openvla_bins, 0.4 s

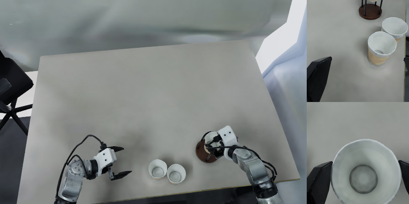R 232 146 929, -38 -25 89, 86 -45 24, 71. L -99 206 860, 83 -5 56, 35 82 -45, 81. Camera 1042, -2 -47 -88

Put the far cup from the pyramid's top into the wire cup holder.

128 138 146 127 128 129 215 128 128 128 128 128 128 255
